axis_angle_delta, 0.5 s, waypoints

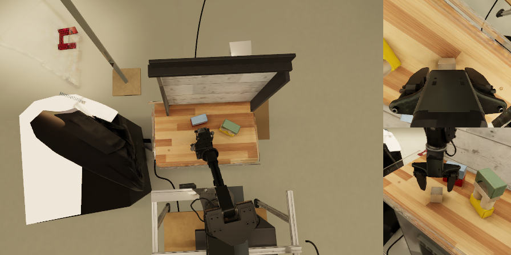R 251 43 54, 0 0 -100, -57 82 0, 51. Camera 172 86 910, 16 -1 -99, -5 -100 0

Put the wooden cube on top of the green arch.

position: 0.1 0.1 -2.2; rotation: -0.52 -0.01 0.85 0.4; gripper: 5.2
